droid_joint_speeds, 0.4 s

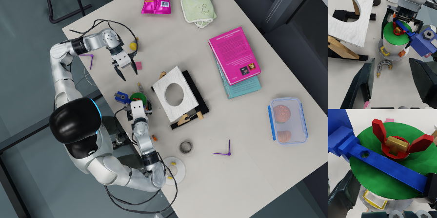R joints -48 -44 56 -34 60 39 -12, 226 56 74, 33 79 -52, 92 -39 0, 71. L joints -46 86 -26 -4 -48 18 -82, 250 149 171, 0 -76 -65, -100 0 0, 47. Camera 157 -260 1229, 12 20 -97, 85 -53 0

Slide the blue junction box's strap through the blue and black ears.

[-0.24, -0.02, 0.18, 0.28, -0.34, -0.27, 0.93, 0.31, -0.04, 0.00, -0.05, 0.01, 0.00, -0.01, -0.01, 0.43]
